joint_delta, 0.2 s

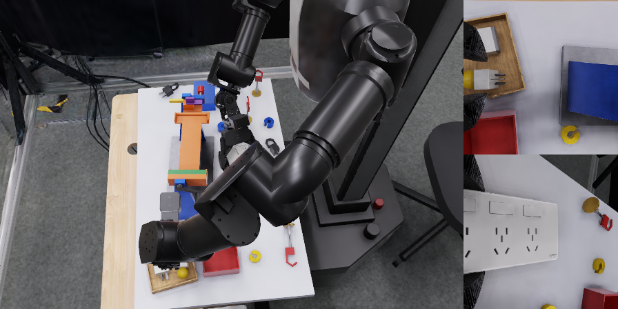R joints -23 -29 76 -80 0 4 37, 201 62 6, -18 69 -71, 97 26 0, 86. L joints 89 133 34 -74 40 -4 -33, 418 331 87, -2 -26 -97, -100 7 0, 37. Camera 312 724 1192, -5 -53 -85, -99 10 0

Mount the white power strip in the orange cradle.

R502466492415493555503486 L500500500500500500500501
